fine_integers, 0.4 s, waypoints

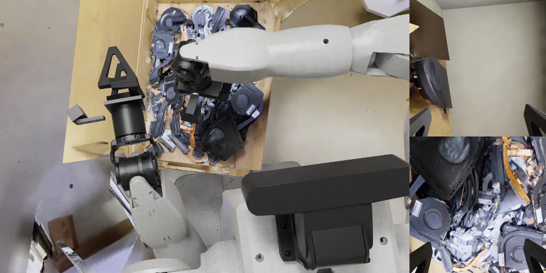R 385 83 168, -16 -17 -97, 38 90 -22, 90. L 410 251 456, 100 5 -3, 4 -8 100, 89. Camera 178 121 1222, 9 -1 -100, -15 -99 0
38531,8287,16830,-6127,-29404,3041,8952,41046,25054,45592,12707,12307,12820,8891

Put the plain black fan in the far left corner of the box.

32153,6353,15509,-5276,-28363,3867,9000,41046,25054,45593,12706,12308,12820,8891
